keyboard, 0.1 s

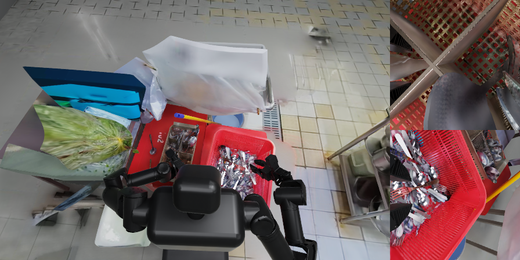R 339 1132 421, -46 66 59, 79 0 61, 31. L -84 1335 420, 6 100 2, 84 -6 54, 42. Camera 1386, 0 87 50, 100 0 0

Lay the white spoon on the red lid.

L> d1 f6 s1
